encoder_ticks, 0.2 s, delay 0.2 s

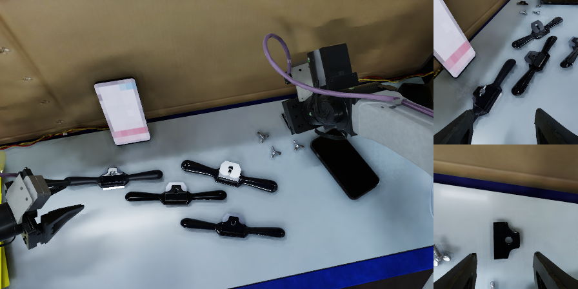R joints 4 112 70 -19 -1 -5, 456 -194 63, 47 6 -88, 16 -99 2, 44. L joints 33 118 73 -64 63 110, 344 272 110, 35 -83 -44, -92 -40 1, 49. Camera 112 50 739, 41 -8 -91, -19 -98 0
2091,3328,2847,1828,2032,1989,44,2420,3395,2882,1325,2760,3302,49

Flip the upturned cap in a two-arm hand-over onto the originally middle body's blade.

2086,3346,2847,1847,2014,1977,44,2420,3395,2882,1325,2760,3302,49
